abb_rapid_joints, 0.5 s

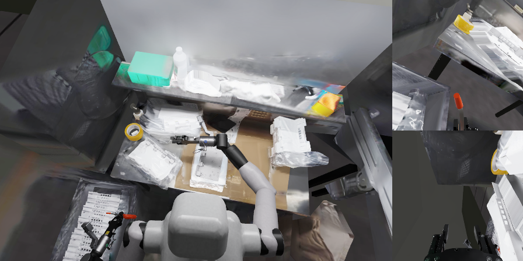R joints 44 18 -51 -70 130 51 -3, 454 156 223, 0 100 -8, 2 -8 -100, 47. L joints 59 18 -36 -74 -52 -4 -66, 87 457 -41, 87 -25 -42, 2 -84 54, 9. Camera 31 24 1232, 43 1 -90, 4 -100 0
T_ROB_R: MoveAbsJ [43.8,17.8,-51.4,-69.7,130.1,51.5,-3.1], vmax, fine, tool0;
T_ROB_R: g_MoveTo 47.0;
T_ROB_L: MoveAbsJ [59.1,18.2,-35.9,-73.7,-52.3,-4.5,-65.8], vmax, fine, tool0;
T_ROB_L: g_MoveTo 8.8;

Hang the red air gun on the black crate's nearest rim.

T_ROB_R: g_MoveTo 48.3;
T_ROB_L: MoveAbsJ [58.4,20.8,-32.2,-70.5,-54.8,-7.6,-65.0], vmax, fine, tool0;
T_ROB_L: g_MoveTo 0.0;
